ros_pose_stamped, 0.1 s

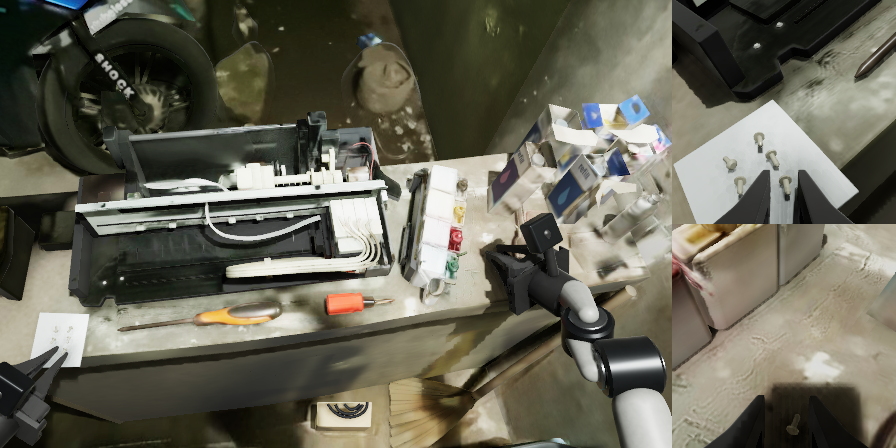R 507 -283 23, 75 37 -56, 45 -89 2, 19. L 384 347 17, 82 -41 -39, -54 -79 -31, 11. Camera 212 35 713, 46 -9 -88, -7 -100 7
right_pose: {position: {x: 0.5073, y: -0.2830, z: 0.0232}, orientation: {x: -0.856, y: -0.211, z: -0.460, w: 0.101}}
right_gripper: {position: 0.0188}
left_pose: {position: {x: 0.3844, y: 0.3474, z: 0.0166}, orientation: {x: 0.768, y: -0.326, z: 0.551, w: 0.034}}
left_gripper: {position: 0.0115}

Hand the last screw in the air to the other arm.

right_pose: {position: {x: 0.5036, y: -0.2823, z: 0.0222}, orientation: {x: -0.872, y: -0.137, z: -0.465, w: 0.067}}
right_gripper: {position: 0.0187}
left_pose: {position: {x: 0.3843, y: 0.3472, z: 0.0167}, orientation: {x: 0.767, y: -0.326, z: 0.551, w: 0.035}}
left_gripper: {position: 0.0117}
